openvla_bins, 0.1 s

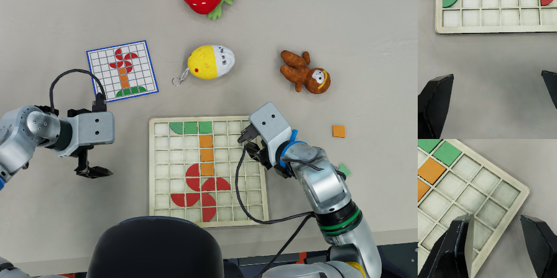R 93 1 877, -40 -24 89, 78 -60 19, 45. L -179 19 819, 50 23 83, 8 95 -30, 81. Camera 850, 7 -35 -93

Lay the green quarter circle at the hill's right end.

135 131 128 127 133 146 142 128 128 128 128 128 128 254
